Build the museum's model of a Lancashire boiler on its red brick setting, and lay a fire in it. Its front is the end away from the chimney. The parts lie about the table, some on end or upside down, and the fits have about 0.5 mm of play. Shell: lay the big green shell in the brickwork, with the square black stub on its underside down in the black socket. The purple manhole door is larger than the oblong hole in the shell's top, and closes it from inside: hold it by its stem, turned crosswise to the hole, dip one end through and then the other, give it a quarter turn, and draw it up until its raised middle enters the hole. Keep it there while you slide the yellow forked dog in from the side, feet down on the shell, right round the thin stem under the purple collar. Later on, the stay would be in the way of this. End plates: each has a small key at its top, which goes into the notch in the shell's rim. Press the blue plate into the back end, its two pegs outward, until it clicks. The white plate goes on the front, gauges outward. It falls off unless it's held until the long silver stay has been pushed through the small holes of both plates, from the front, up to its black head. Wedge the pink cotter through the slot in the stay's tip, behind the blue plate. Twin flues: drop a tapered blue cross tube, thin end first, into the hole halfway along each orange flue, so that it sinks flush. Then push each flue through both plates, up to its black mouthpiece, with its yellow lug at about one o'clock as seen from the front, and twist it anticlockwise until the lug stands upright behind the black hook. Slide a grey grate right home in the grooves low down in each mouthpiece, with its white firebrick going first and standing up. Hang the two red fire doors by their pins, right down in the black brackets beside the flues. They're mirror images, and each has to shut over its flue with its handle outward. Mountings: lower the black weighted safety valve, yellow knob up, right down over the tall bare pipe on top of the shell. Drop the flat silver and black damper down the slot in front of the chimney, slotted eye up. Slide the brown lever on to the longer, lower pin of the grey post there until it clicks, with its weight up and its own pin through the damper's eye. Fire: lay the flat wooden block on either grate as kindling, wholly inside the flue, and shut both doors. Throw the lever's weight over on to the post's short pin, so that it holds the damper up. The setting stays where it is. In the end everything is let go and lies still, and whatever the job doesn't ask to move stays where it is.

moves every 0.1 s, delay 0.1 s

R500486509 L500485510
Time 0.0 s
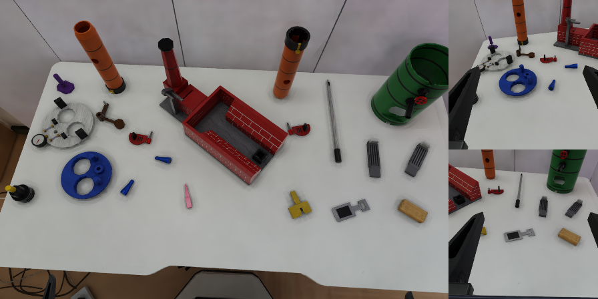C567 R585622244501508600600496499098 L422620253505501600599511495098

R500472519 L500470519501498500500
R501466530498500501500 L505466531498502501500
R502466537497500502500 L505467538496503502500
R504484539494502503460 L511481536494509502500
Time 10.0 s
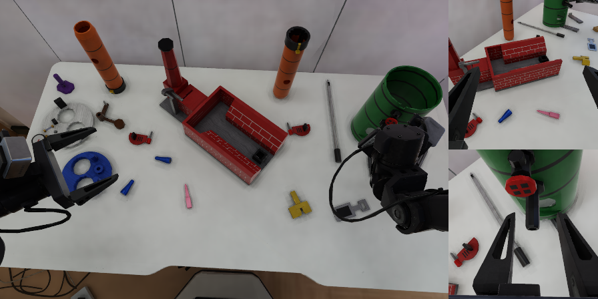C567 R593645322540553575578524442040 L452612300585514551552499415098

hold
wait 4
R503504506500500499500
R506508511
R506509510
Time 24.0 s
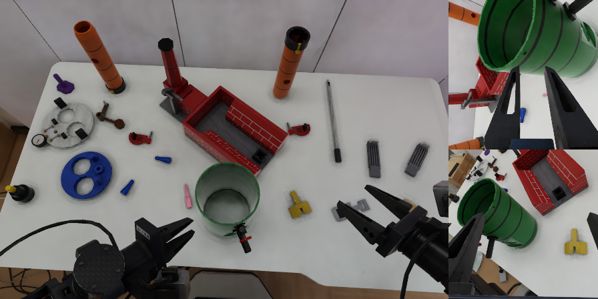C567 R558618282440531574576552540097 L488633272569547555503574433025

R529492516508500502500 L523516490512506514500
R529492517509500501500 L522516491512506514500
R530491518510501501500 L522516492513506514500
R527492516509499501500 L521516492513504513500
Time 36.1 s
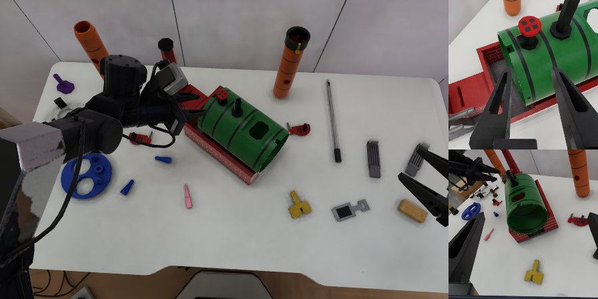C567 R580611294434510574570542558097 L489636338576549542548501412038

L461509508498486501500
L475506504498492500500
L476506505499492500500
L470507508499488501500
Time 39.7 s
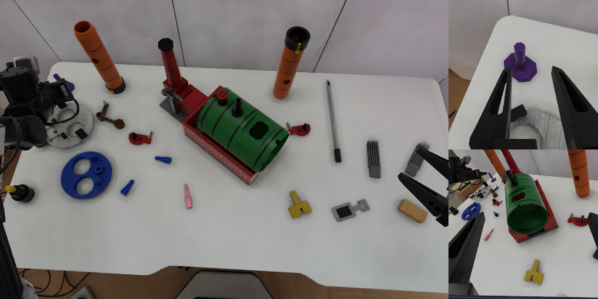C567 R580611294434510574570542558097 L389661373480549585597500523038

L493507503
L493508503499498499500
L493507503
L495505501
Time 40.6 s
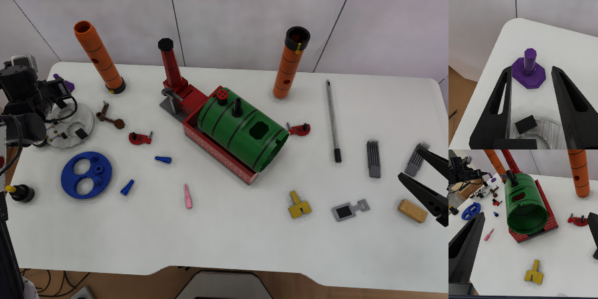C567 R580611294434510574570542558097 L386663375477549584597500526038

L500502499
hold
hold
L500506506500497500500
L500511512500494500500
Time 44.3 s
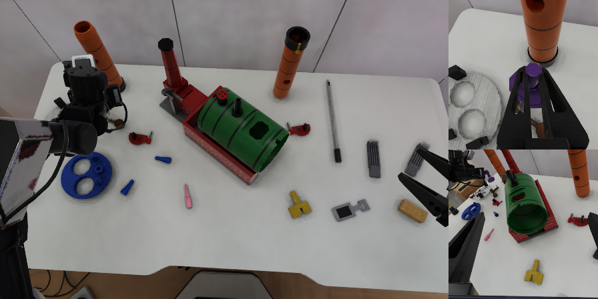C567 R580611294434510574570542558097 L425650362472550582596514524013

L526489489500503501490
L528489486500503502490
L536488484500505503490
L527490489500504502490
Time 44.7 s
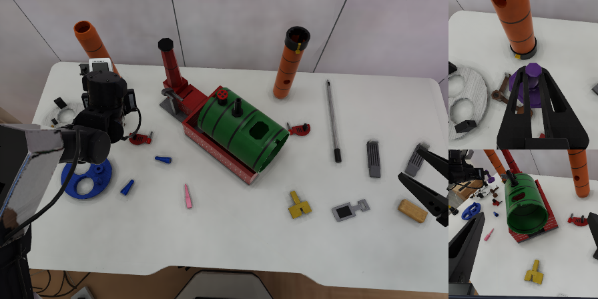C567 R580611294434510574570542558097 L436646357474549583596517520013

L525491489500503502490
L528490486500503503490
L537488484500505503490
L528490488501504502490
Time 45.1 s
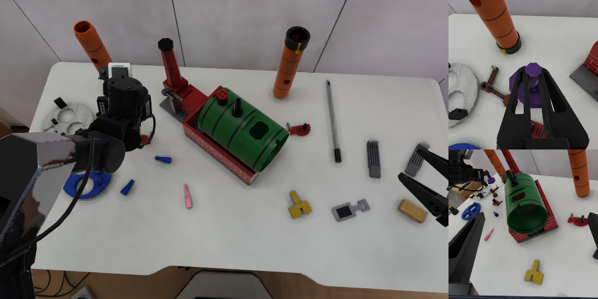C567 R580611294434510574570542558097 L446643352475548584596521516013

L525490489501504502490
L528490486501504503490
L536487484501505503490
L527490489501504502490
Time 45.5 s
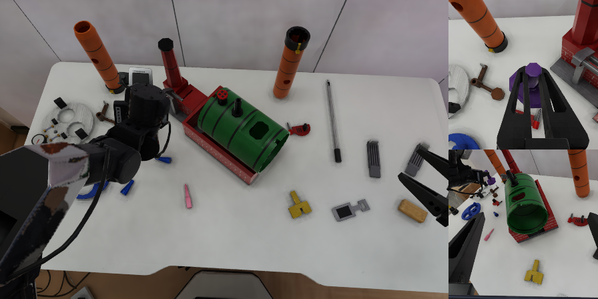C567 R580611294434510574570542558097 L455640348477547585596524513013

L526490490501504501490
L528489488502504502490
L537486485502505503490
L528489488501504502490
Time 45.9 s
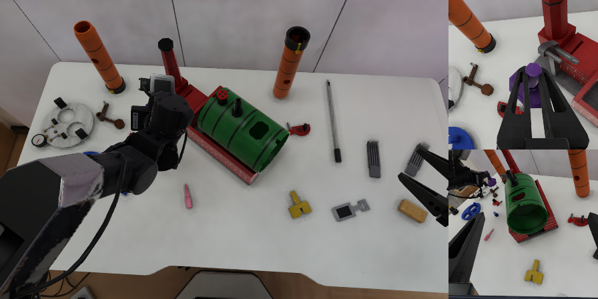C567 R580611294434510574570542558097 L467637342480545587596528508013

L527490489502504501490
L529489488503504502490
L537488485502505503490
L527492489501504502490
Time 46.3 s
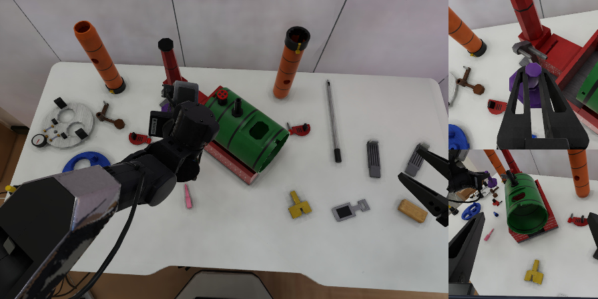C567 R580611294434510574570542558097 L478633337482542589595531504013

L526492490502503501490
L529492489503503502490
L538491486503505502490
L528495489502504502490
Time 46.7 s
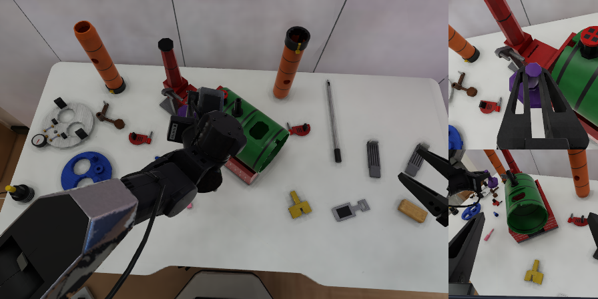C567 R580611294434510574570542558097 L488629333485538591594533502013

L526495490502503502490
L530493490503502503490
L538492487504503502490
L529495490503503501490
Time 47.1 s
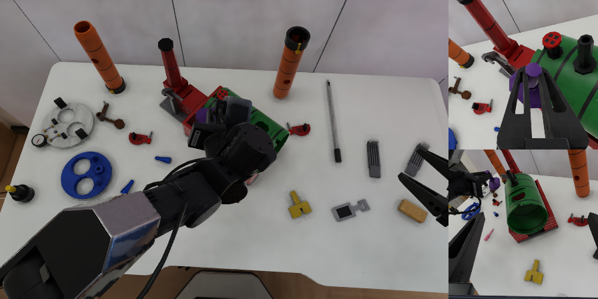C567 R580611294434510574570542558097 L499626329487534593593536501013

L528496492504501501490
L531495494505500501490
L537497492505501501490
L534501496507499500490
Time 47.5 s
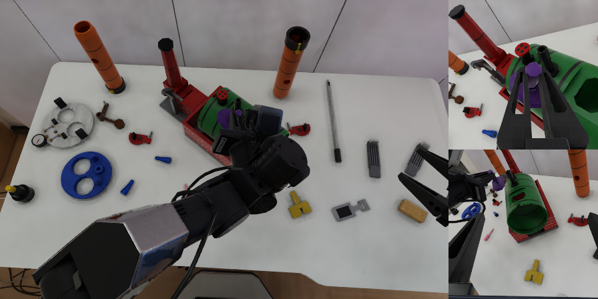C567 R580611294434510574570542558097 L510624325487528595593536502013

L528503501508497499490
L523506504506497499490
L519505503505498499490
L512502501503499499490
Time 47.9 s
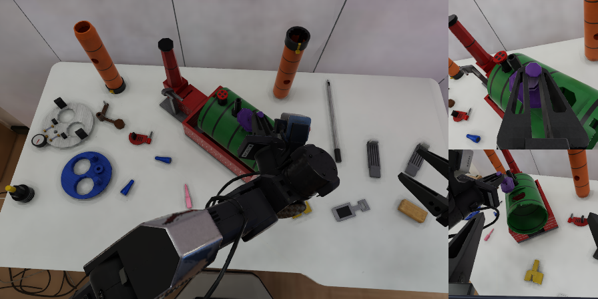C567 R580611294434510574570542558097 L519625325483520597593535509013

L507505500
L505506500501500500490
L505507500
L505509499501499500490
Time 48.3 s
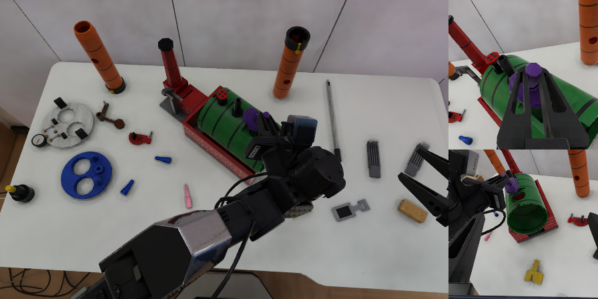C567 R580611294434510574570542558097 L522626326482517597594534511013

L504508499
L505507500
L504505500501500500490
L502503499
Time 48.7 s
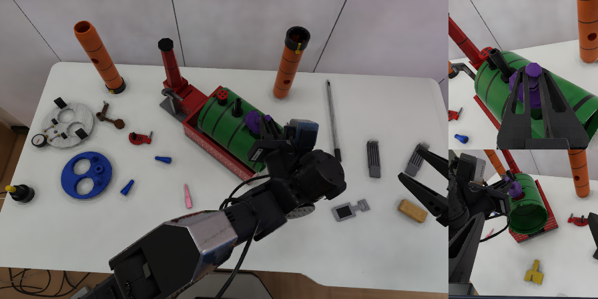C567 R580611294434510574570542558097 L524629326481516597593534513013

L502501498
L501500498
L501500499
hold
L502503498
L502505497501501502490
L502508496501501503490
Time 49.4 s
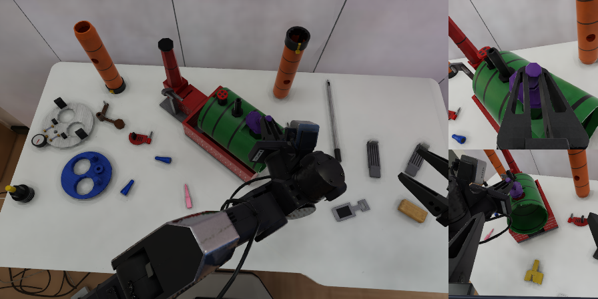C567 R580611294434510574570542558097 L524630326481515597593533513013

L501509497
L502508497
L503507497
L505507496
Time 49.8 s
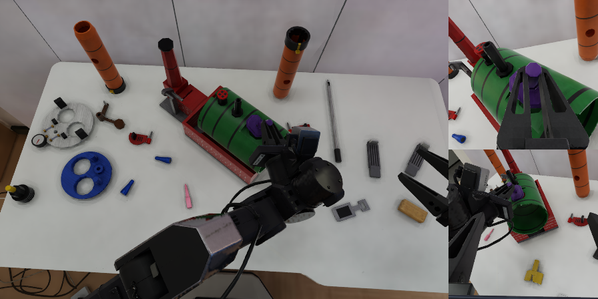C567 R580611294434510574570542558097 L525632325481514597593535513013

L504506497
L505505497
L505504496
L506505495
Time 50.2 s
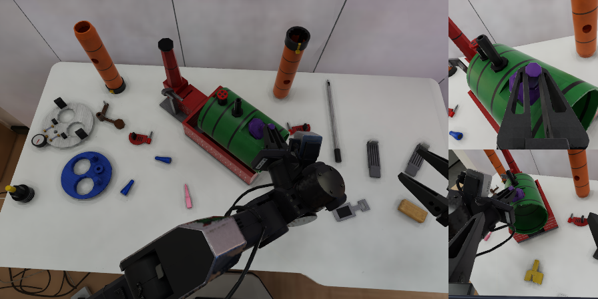C567 R580611294434510574570542558097 L526635324481513597593535513013

L505505496
L502503499496500496490
L500501501493500491490
L498495503492500490490
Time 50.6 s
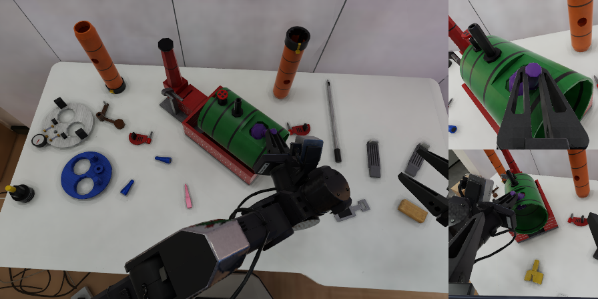C567 R580611294434510574570542558097 L527637322481518597594532512013

L497495504491500489490
L497495504491500489490
L497495504491500490490
L496496504492502490490
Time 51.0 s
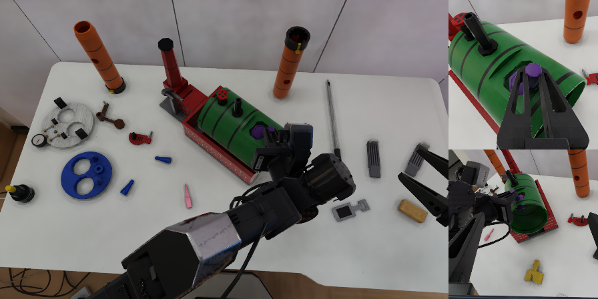C567 R580611294434510574570542558097 L526637323485533593598519509013

L496497505492504490490
L495499504491506490490
L494498504492506490490
L494498504494507492490
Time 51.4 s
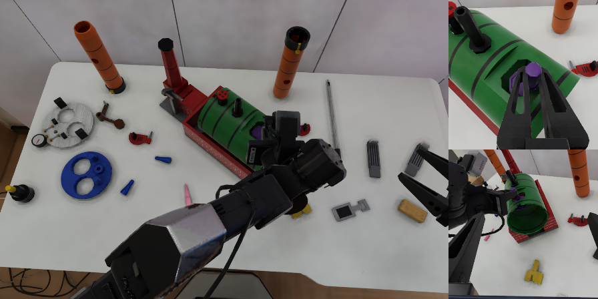C567 R580611294434510574570542558097 L526637324495545589600509502013

L494498504496509495490
L494497504498511498490
L493497504500512500490
L492497504500513500490
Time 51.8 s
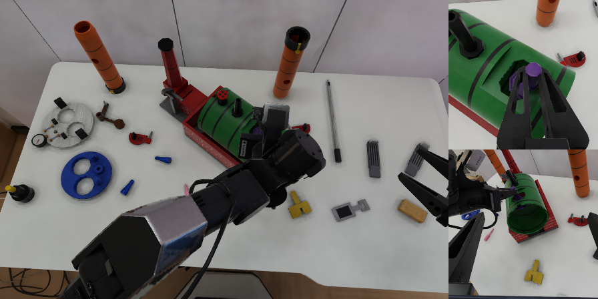C567 R580611294434510574570542558097 L525637325513551585599501485013

L492498504500513499490
L493497504500512499490
L494498503500512500490
L495498502500513500490
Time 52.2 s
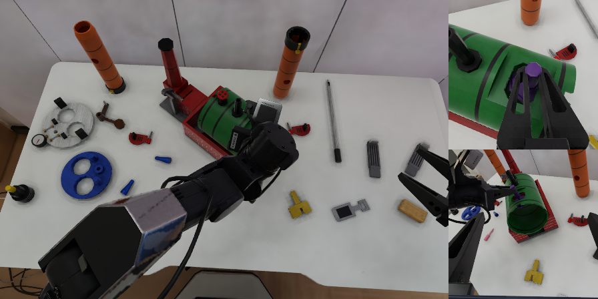C567 R580611294434510574570542558097 L524637326528551582595501467013

L495498503500513499490
L494497504501512499490
L494497504501512500490
L495498502500512500490
